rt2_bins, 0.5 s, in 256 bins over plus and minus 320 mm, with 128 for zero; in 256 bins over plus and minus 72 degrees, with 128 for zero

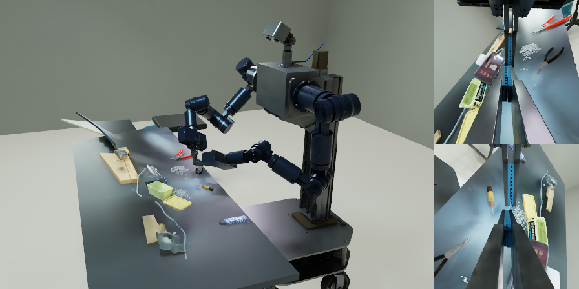R 439 -26 112, 13 70 -70, 79 36 50, 0. L 430 4 113, 56 -75 -35, -79 -36 -50, 1. Camera 952 1677 848, -32 -88 -34, -94 34 0

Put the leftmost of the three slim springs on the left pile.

0 129 127 129 128 128 128 194 128 128 128 128 127 128 255
